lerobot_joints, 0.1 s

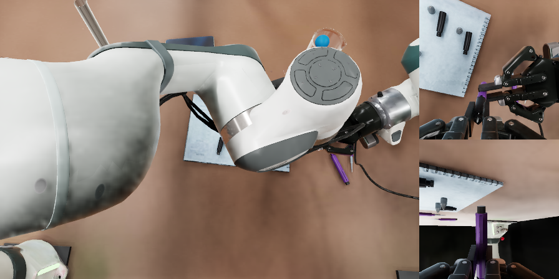R joints 1 27 19 -132 73 112 24, 337 -145 111, -41 86 -31, -90 -43 0, 14. L joints -65 26 1 -105 0 149 -79, 324 -118 175, 14 -28 -95, 25 -92 31, 13. Camera 111 90 748, 33 2 -94, 6 -100 0
{"right_j1.pos": 1.5, "right_j2.pos": 27.2, "right_j3.pos": 19.4, "right_j4.pos": -132.1, "right_j5.pos": 72.7, "right_j6.pos": 112.1, "right_j7.pos": 24.1, "right_grip.pos": 15, "left_j1.pos": -64.9, "left_j2.pos": 25.6, "left_j3.pos": 0.8, "left_j4.pos": -105.3, "left_j5.pos": -0.4, "left_j6.pos": 148.6, "left_j7.pos": -78.7, "left_grip.pos": 15}

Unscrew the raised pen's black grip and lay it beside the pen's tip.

{"right_j1.pos": 1.5, "right_j2.pos": 27.4, "right_j3.pos": 19.4, "right_j4.pos": -132.2, "right_j5.pos": 72.8, "right_j6.pos": 112.8, "right_j7.pos": 23.9, "right_grip.pos": 0, "left_j1.pos": -64.9, "left_j2.pos": 21.4, "left_j3.pos": 0.7, "left_j4.pos": -106.8, "left_j5.pos": -0.5, "left_j6.pos": 145.9, "left_j7.pos": -78.7, "left_grip.pos": 0}
